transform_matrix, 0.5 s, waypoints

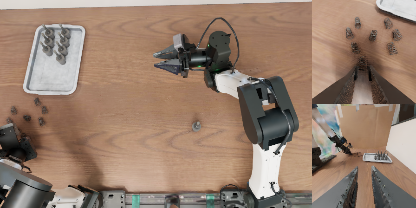R 410 38 188, -5 100 0, 100 5 1, 31. L 200 507 19, 62 23 -75, 34 -94 0, 18. Camera 24 24 895, 33 3 -94, -1 -100 -3
right matrix: -0.010 0.999 -0.048 0.410 -0.001 0.048 0.999 0.038 1.000 0.010 0.000 0.188; gripper: 0.031
left matrix: 0.708 0.344 0.617 0.200 0.259 -0.939 0.226 0.507 0.657 0.000 -0.754 0.019; gripper: 0.018

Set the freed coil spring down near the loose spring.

right matrix: -0.005 0.999 -0.047 0.409 0.001 0.047 0.999 0.038 1.000 0.005 -0.001 0.187
left matrix: 0.704 0.344 0.622 0.199 0.255 -0.939 0.231 0.508 0.663 -0.004 -0.748 0.019; gripper: 0.032
